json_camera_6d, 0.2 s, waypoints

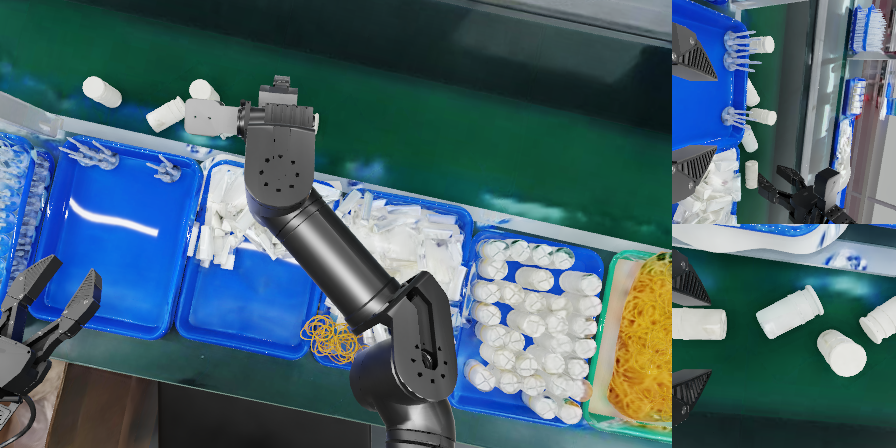R -98 -200 838, -8 -26 96, 9 -96 -25, 61. L -384 66 687, 33 -80 50, 95 29 -15, 62. Camera 920, 1 -3 -100
{"right": {"position": [-0.098, -0.200, 0.838], "rotation": [-0.993, -0.068, -0.098, 0.091, -0.964, -0.249], "gripper": 0.061}, "left": {"position": [-0.384, 0.066, 0.687], "rotation": [0.023, -0.519, -0.855, 0.945, 0.289, -0.151], "gripper": 0.062}}

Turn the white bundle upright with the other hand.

{"right": {"position": [-0.097, -0.200, 0.863], "rotation": [-0.993, -0.067, -0.102, 0.091, -0.964, -0.250], "gripper": 0.060}, "left": {"position": [-0.383, 0.066, 0.687], "rotation": [0.025, -0.519, -0.855, 0.948, 0.283, -0.143], "gripper": 0.062}}
